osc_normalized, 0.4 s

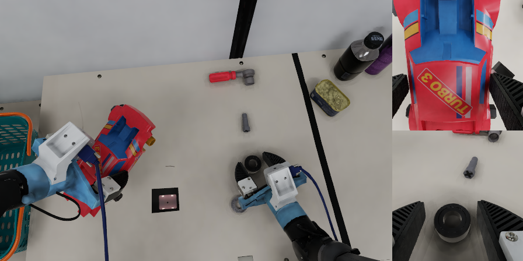R 307 -202 36, 84 24 -48, 27 -96 -1, 61. L 321 136 174, 38 -42 -82, -74 -67 0, 94. Camera 169 -44 723, 33 -3 -94, -11 -99 -1

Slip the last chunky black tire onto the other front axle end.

[0.001, 0.000, -0.002, 0.000, 0.000, 0.000, -0.25, 0.000, 0.000, 0.000, 0.000, 0.000, 0.000, -0.11]
